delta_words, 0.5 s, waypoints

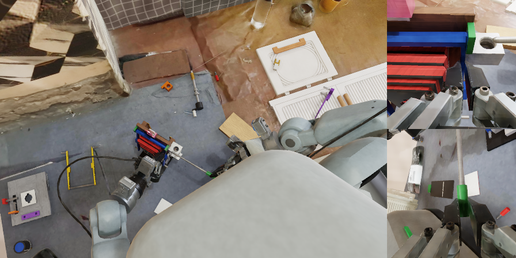R 64 963 134, -75 59 -30, 35 73 58, 12. L -100 995 215, 46 50 73, 85 -1 -52, 5. Camera 1202, 0 96 29, 100 0 0

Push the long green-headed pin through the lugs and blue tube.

R left 6 down 1 cw 1 tipleft 1 close 12 L left 2 down 1 cw 1 close 5
